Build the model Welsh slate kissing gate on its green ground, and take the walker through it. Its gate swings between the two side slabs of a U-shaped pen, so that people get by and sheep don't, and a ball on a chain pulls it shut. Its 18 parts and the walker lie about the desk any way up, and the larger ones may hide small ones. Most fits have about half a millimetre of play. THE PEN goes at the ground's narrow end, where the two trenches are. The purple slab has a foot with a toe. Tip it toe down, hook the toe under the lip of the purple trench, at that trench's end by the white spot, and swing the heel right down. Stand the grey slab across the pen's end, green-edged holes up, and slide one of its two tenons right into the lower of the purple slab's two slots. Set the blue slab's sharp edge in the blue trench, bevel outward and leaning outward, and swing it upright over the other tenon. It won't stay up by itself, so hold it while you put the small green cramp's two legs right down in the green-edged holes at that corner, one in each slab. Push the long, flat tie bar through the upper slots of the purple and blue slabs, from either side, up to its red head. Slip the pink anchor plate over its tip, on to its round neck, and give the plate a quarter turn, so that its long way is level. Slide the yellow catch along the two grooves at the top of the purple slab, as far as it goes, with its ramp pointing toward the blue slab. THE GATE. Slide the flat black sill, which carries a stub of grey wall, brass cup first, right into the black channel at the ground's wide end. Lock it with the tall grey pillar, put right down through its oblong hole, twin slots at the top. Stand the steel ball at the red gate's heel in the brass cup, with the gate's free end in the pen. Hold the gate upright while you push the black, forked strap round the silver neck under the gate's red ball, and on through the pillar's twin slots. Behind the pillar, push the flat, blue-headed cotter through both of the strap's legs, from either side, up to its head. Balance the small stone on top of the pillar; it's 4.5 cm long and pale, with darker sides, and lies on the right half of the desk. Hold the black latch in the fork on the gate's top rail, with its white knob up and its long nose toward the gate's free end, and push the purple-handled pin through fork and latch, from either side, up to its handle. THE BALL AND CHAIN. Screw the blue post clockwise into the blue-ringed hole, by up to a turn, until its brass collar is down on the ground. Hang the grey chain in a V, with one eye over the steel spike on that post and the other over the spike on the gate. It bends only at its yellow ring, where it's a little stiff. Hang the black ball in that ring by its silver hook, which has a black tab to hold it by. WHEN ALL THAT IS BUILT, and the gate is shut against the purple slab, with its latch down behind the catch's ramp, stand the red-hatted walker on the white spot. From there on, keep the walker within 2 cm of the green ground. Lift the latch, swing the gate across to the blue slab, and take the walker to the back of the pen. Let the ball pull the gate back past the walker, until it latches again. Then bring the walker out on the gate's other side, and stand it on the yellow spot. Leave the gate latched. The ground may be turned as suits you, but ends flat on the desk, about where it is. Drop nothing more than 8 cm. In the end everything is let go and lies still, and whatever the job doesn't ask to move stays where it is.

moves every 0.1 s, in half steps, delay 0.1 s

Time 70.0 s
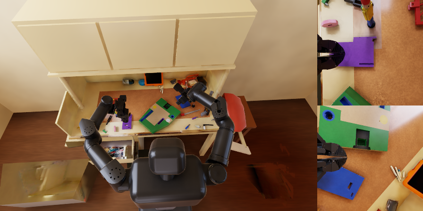C556 R534794455468590528563499578000e582706368 L428800416500600500600500502000e400723351

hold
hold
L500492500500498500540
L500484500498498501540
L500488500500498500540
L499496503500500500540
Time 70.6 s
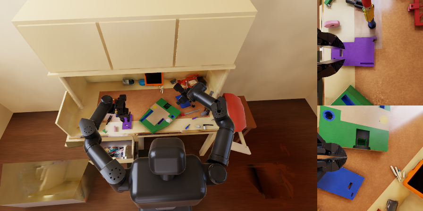C556 R534794455468590528563499578000e582706368 L429798416500600500600500503030e400723351

L500500500500500500540
L500500500500500500540
L500500500500500500535
L500500500500500500522
L500500500500500500512
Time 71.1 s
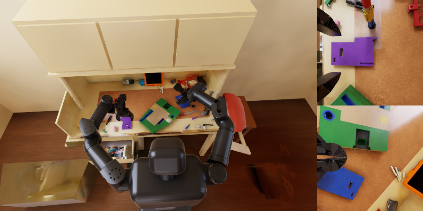C556 R534794455468590528563499578000e582706368 L429798416500600500600500503086e400722351

hold
hold
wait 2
L500526500
L498554501
L501560497
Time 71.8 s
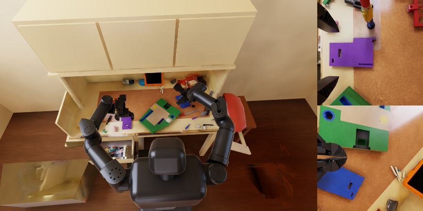C556 R534794455468590528563499578000e582706368 L428801416499600500600501503095e401723351

L504548498501500497500
L504540500
L504538500
L504522500
L504506500
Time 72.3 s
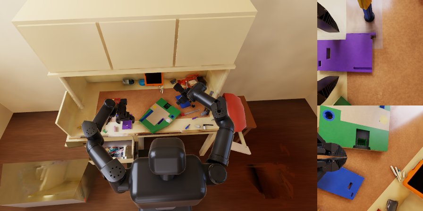C556 R534794455468590528563499578000e582706368 L428812416500600500600500503095e402729351

hold
hold
hold
hold
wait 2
L500500500500500500460
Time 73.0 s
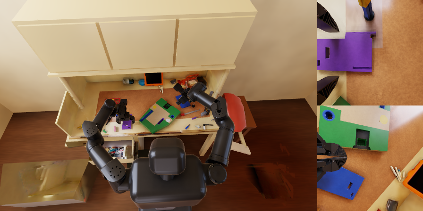C556 R534794455468590528563499578000e582706368 L428812416500600501600500503095e402729351

L500500500500500500460
L500500500500500500460
L500500500500500500460
L500500500500500500460
L500500500500500500460
